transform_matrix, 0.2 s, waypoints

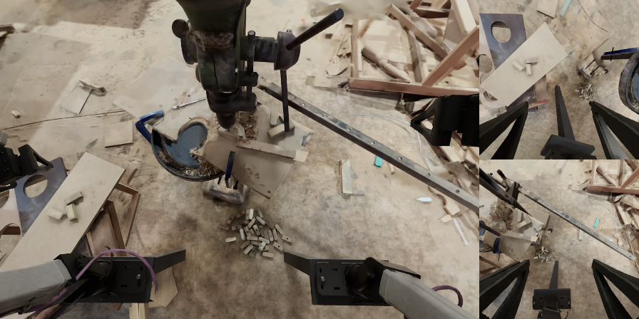R 274 -359 315, 48 -1 -88, -2 -100 1, 90. L 230 498 119, 20 -1 -98, 48 -87 10, 90. Camera 96 -15 612, 35 0 -94, 1 -100 1
right matrix: 0.877 -0.019 0.480 0.274 -0.013 -1.000 -0.015 -0.359 0.480 0.007 -0.877 0.315; gripper: 0.090
left matrix: 0.857 0.476 0.196 0.230 0.487 -0.873 -0.010 0.498 0.167 0.104 -0.980 0.119; gripper: 0.090

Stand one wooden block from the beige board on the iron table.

left matrix: 0.783 0.605 0.143 0.221 0.615 -0.788 -0.035 0.549 0.092 0.115 -0.989 0.056; gripper: 0.083
